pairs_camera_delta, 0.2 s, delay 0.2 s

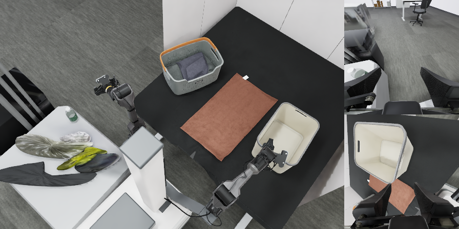R 480 204 1533, 26 10 96, -32 95 -1, 56. L -448 -198 1939, -50 -35 79, 81 -51 28, 100. Camera 1751, 1 -46 -89

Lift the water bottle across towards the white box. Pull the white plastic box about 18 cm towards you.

R: position x=+49 y=-5 z=+35 rotation rx=-1.8 ry=-0.2 rz=+15.1 grip=-1 | L: position x=-99 y=+79 z=+34 rotation rx=+2.0 ry=-7.0 rz=-12.6
